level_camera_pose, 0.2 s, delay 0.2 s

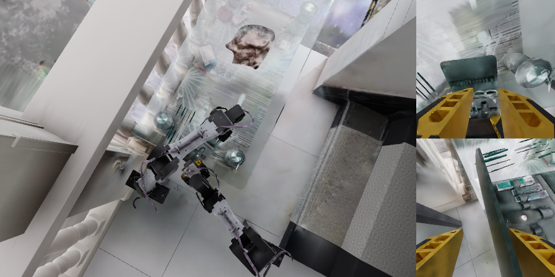R -86 1029 -9, -46 68 57, 77 -1 64, 66. L 53 961 161, 5 100 2, 70 -2 -71, 35. Camera 1043, 0 99 13, 100 0 0
R478757248454568557577499564066 L513740290505600502570498429035

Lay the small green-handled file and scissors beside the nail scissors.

R481763244456572554577500564066 L537743281510599510572500431030
